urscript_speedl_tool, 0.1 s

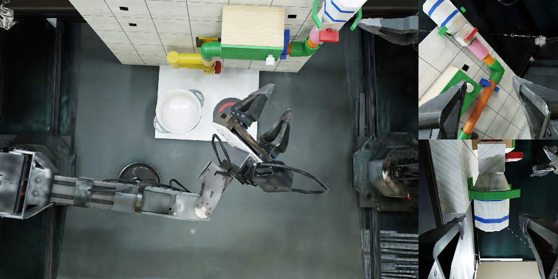R 221 479 247, -97 23 5, -5 -2 -100, 64. L 113 590 119, 62 6 78, 60 61 -52, 58. Camera 949, -1 100 9, 100 1 0

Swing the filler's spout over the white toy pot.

speedl(in_tool([-0.012, 0.019, -0.083, 0.24, -0.13, 0.11]), a=5) # right
rq_move(29) # right
speedl(in_tool([-0.017, 0.003, -0.016, 0.01, -0.06, -0.05]), a=5) # left
rq_move(39) # left
